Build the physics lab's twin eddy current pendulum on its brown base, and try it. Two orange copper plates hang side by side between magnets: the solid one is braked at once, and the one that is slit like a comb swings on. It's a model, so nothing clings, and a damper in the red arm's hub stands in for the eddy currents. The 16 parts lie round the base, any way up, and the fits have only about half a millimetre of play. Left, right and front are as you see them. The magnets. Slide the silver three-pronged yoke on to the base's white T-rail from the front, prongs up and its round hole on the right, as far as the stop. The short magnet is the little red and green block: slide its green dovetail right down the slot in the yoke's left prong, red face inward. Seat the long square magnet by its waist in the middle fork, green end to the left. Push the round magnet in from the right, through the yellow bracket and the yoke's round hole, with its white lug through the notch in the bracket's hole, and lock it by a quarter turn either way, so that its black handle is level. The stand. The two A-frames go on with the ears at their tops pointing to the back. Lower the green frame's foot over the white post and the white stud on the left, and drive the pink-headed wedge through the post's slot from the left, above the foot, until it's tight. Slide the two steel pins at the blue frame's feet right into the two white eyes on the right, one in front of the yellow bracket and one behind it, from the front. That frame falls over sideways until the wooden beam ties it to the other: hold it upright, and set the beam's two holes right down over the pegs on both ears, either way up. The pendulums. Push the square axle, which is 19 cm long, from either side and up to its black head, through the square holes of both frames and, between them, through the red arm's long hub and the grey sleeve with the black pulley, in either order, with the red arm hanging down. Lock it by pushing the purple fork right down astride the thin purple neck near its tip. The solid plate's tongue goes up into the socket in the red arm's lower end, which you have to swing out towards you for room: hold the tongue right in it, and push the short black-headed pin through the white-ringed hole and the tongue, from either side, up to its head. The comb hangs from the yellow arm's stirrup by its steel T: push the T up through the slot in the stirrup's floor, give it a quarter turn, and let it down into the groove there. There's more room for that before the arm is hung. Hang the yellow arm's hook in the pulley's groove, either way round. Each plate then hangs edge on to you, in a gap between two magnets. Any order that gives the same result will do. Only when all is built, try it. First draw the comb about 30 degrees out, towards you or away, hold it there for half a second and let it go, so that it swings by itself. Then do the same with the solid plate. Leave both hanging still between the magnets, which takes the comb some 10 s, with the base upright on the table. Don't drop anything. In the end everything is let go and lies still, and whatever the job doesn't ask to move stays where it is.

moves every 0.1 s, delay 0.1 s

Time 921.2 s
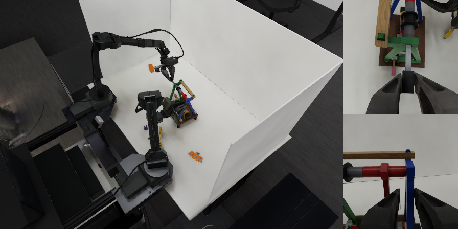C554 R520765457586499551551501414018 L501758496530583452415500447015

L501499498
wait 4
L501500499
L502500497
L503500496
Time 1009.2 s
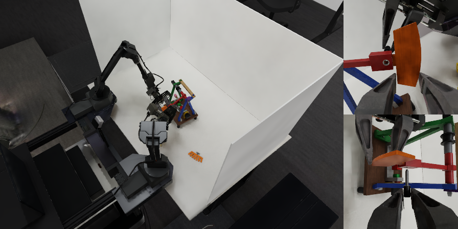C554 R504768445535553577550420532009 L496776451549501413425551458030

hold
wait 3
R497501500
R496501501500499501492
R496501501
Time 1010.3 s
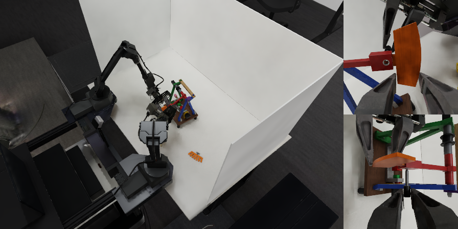C554 R504767445535553578550420532009 L496776451549501413425551458030

hold
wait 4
R501500500
R502499500501500500492
R501499501
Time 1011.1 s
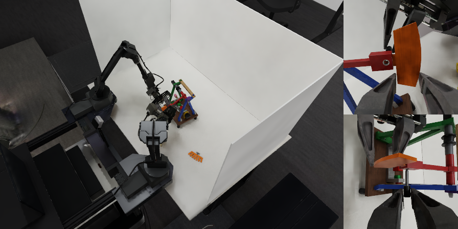C554 R503768445534553578551420532009 L496776451549501413425551458030

R500499502
R500499503
R500499504
R498498506
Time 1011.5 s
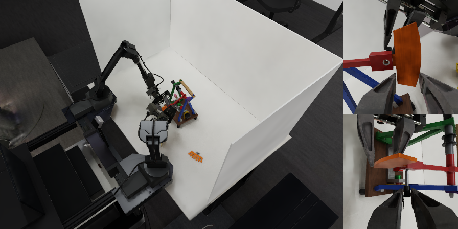C554 R503768446534553578551420532009 L496776451549501413425551458030

R497497506
R497497505
R497497505
R498497505
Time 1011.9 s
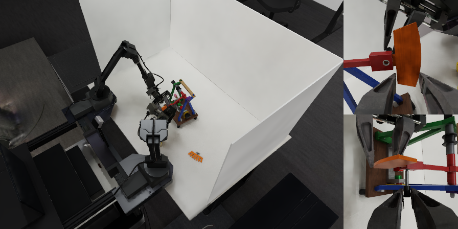C554 R503768446535553577552421532009 L496776451550501413425551458030

R498497505
R497497504
R497497504
R497497503
hold
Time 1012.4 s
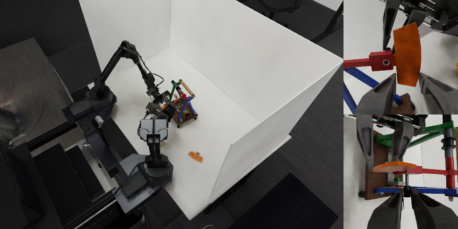C554 R502768447534553578551420532009 L496776451549501413425551458030

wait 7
R500500502
R498500504
R497500506
R496500507
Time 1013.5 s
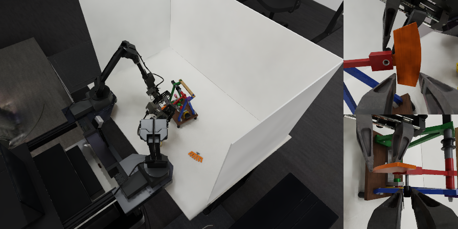C554 R502768447534553578551420532009 L496776451549501413425551458030

R497500506
R498500504
R499500503
R499500502
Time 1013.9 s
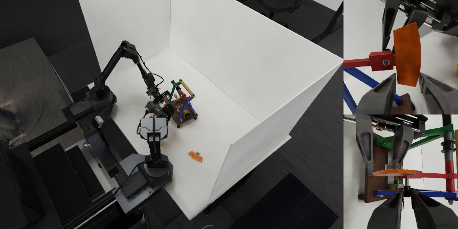C554 R502768449534553578551420532009 L496776451549501413425551458030

R499499502
R499500502
R499500502
R499500502
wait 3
R499500502
R498500504
R497500505
